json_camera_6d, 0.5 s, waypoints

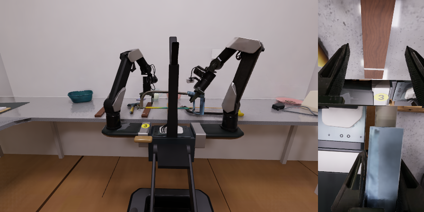R 203 -39 911, -56 79 25, 1 -30 95, 25. L -90 -25 1112, 0 97 24, 100 1 -7, 66. Camera 389, 0 -95 -31
{"right": {"position": [0.203, -0.039, 0.911], "rotation": [-0.830, -0.534, -0.161, 0.006, -0.297, 0.955], "gripper": 0.025}, "left": {"position": [-0.090, -0.025, 1.112], "rotation": [0.068, -0.243, 0.968, 0.998, 0.012, -0.067], "gripper": 0.066}}

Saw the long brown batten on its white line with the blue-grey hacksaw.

{"right": {"position": [0.203, -0.039, 0.911], "rotation": [-0.830, -0.535, -0.161, 0.006, -0.296, 0.955], "gripper": 0.000}, "left": {"position": [-0.092, 0.025, 1.123], "rotation": [0.068, -0.235, 0.970, 0.998, 0.017, -0.066], "gripper": 0.065}}
